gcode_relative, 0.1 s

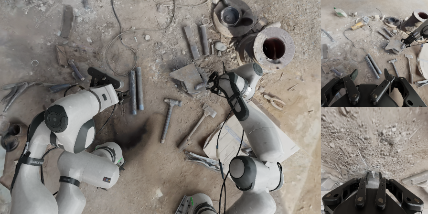R 656 -14 12, -24 34 -91, -81 -58 0, 37. L 349 363 394, 48 -2 -88, 1 -100 3, 89. Camera 303 144 1172, 8 3 -100, 49 -87 1

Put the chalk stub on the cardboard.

T1 G91 G1 X0.0 Y0.0 Z0.0 A0.0 B0.0 C0.0 S0.2
